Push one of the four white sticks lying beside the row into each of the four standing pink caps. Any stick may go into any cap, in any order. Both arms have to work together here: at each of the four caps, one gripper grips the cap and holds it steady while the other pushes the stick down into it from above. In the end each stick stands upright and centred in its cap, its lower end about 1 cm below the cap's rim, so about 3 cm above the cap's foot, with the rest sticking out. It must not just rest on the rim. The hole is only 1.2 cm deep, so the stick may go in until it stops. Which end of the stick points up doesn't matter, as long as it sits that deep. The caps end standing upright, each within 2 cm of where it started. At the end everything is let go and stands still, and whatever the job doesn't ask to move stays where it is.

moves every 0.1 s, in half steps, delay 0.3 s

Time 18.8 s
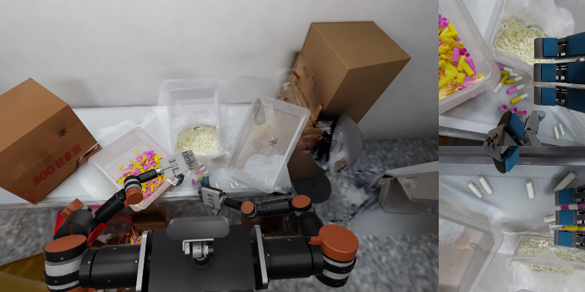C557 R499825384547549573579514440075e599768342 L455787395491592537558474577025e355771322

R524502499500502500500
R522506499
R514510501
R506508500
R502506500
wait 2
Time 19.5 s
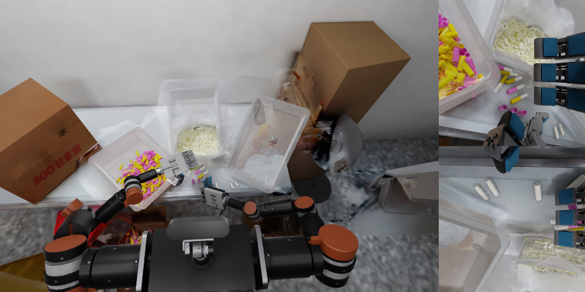C557 R504826384548549573578514439075e602769341 L455787395491592537558474577025e355771322

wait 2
R500502500
R500504500
R500504500
R500504500
R500504500
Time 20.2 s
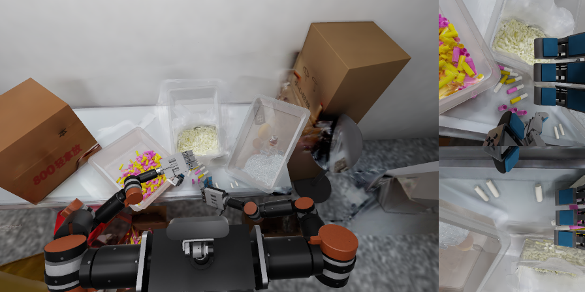C557 R504827384548549573578514439075e603769340 L455787395491592537558474577025e355771322

R500506500
R500506500
R500500500
R500500500
R500500500
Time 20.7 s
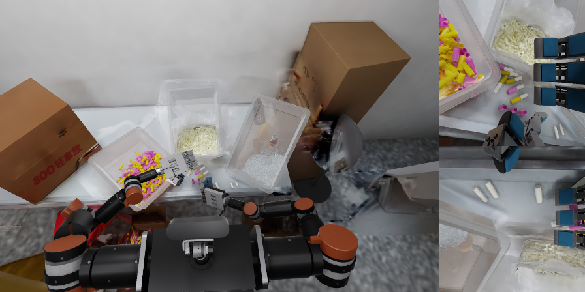C557 R504828384548549573578514439075e602770340 L455787395491592537558474577025e355771322

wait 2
R500504500
R502504504500490500500
R504502508500480500500
R509500517500470500500
R509500519498462500500
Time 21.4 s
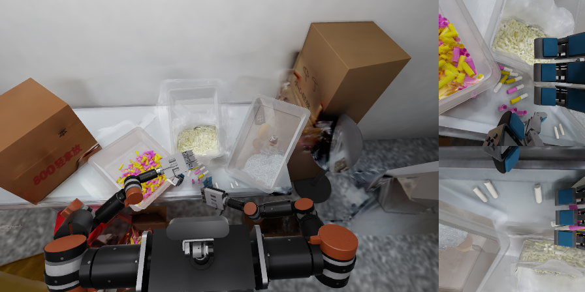C557 R503828384547549574579514441075e603771339 L455787395491592537558474577025e355771322

R509502523498462500500
R505502522500462500500
R503502518500468500500e489512489
R503502514498474500500e480510493
R502502506498484502500
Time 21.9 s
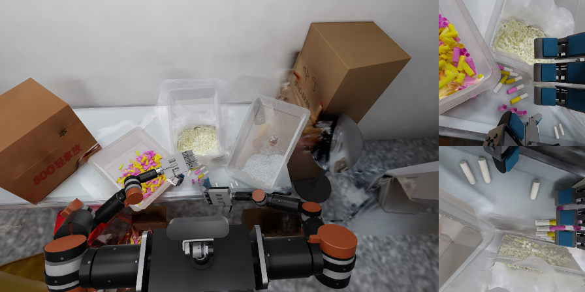C557 R504828388520548585594514470076e609773336 L455787395491592537558474577025e355771322

R500500502500492500500
hold
hold
R500496500
R500492500
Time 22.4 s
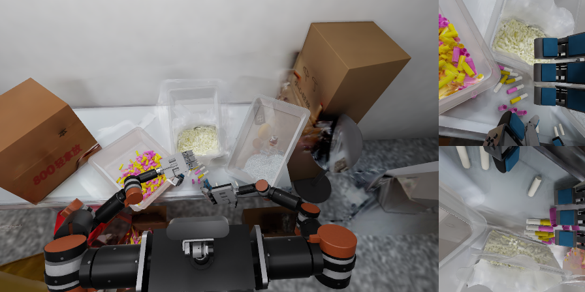C557 R504828390505549587598514487076e607774335 L455787395491592537558474577025e355771322

R502486500e498504496
R502482500e498506496
R498482500
R498484500
R494490496
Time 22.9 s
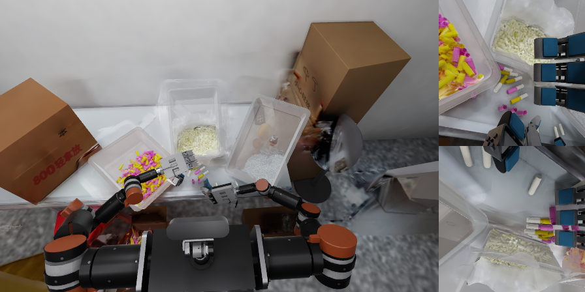C557 R505825390505549587598513487076e607774335 L455787395491592537558474577025e355771322

R491494491
R491496491
R491498491
R492500494e491510491
R496500496e491512489
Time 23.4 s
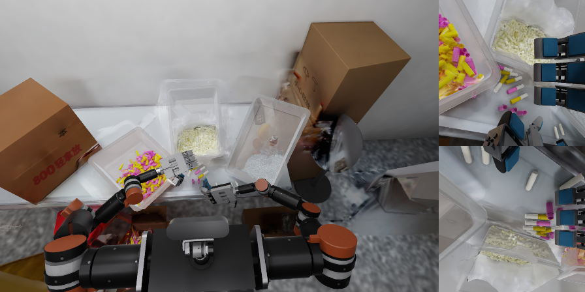C557 R503823389505549587598514487076e607774336 L455787395491592537558474577025e355771322

hold
hold
hold
hold
R504502498492508504540
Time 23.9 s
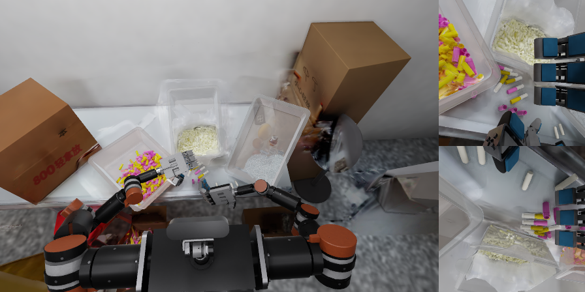C557 R502823388504549587598514487076e606775334 L455787395491592537558474577025e355771322

R508502496482516507540
R514502493475524511539
R519502491471530514523
R519504489469532514511
R519504491469532514500
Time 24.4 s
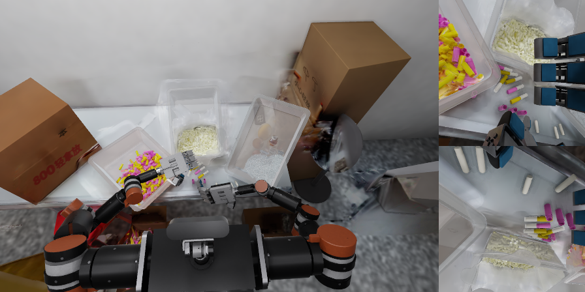C557 R503823387510557581596516477119e607776333 L455787395491592537558474577025e355771322

R519502491469530514500
R519504489469530512500
R519504491469530512500
R519502491469530514500
R519502491469532514500
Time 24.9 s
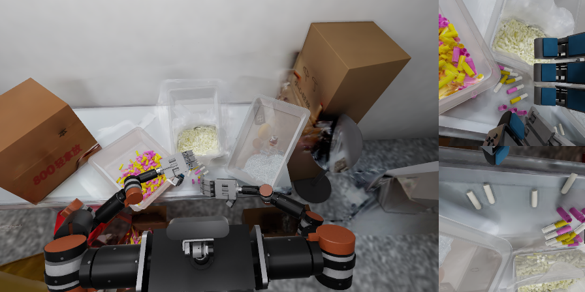C557 R508824384522580556582516445135e612780327 L455787395491592537558474577025e355771322

R519504491469532512500
R517504491475526511500
R514504493479520509500
R508514496488512505500
R504524500496504502500
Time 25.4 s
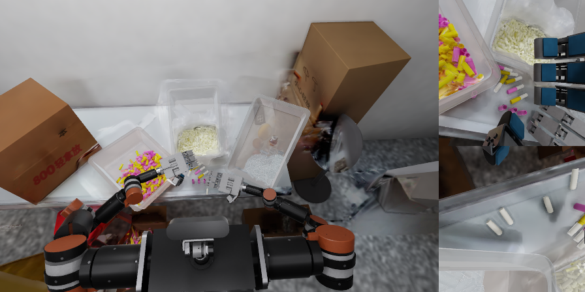C557 R513824382522595523561505421135e616782323 L455787395491592537558474577025e355771322

R500516498
R498504498
hold
hold
hold
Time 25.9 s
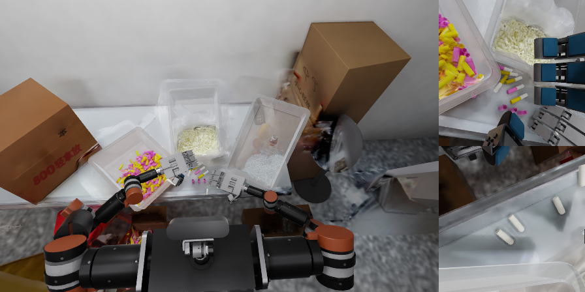C557 R514828381520597513554500416135e616784319 L455787395491592537558474577025e355771322

R500506500
R502510500
R500516500
R500518500
R500516496
R500514496
R498506492
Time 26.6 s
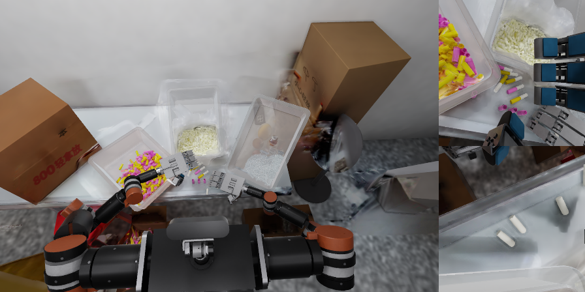C557 R514830381520597514554500416135e615786317 L455787395491592537558474577025e355771322

R499500490
R500500492
R500502492
R500502494
hold
